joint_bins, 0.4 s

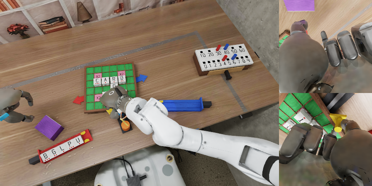R joints -41 -32 -51 -121 -66 -34 51, 467 26 59, 0 0 -100, -100 -8 0, 14, tips -58 -151 228, -56 -173 228, -30 -138 133, -6 -138 135, 8 -150 123. L joints 55 67 8 -113 26 -3 -32, 530 291 150, 0 0 -100, 100 -1 0, 39, tips -67 141 221, -67 191 222, -35 150 122, -17 156 123, 5 158 114. Camera 173 11 783, 41 -15 -90, -35 -94 0

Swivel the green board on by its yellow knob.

122 117 135 120 135 131 125 33 128 128 128 128 128 128 128 128 128 128 128 128 128 128 128 128 128 128 128 128 128 128 114 128 128 128 128 128 128 128 128 128 128 128 128 128 128 128
